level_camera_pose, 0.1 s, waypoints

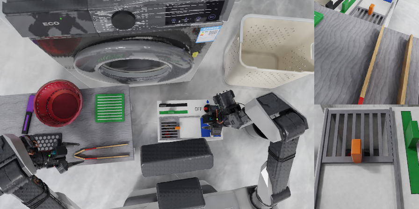R 201 1015 101, -42 91 0, -3 -1 100, 35. L -301 937 -28, 67 74 12, 35 -17 -92, 58. Camera 1400, 0 99 17, 100 0 0
R550754275458591500497499600035 L425734243567574512535483408058

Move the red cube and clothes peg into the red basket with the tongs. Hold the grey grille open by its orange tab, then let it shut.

R550754275458591500498499600036 L430736242571570508511500401058
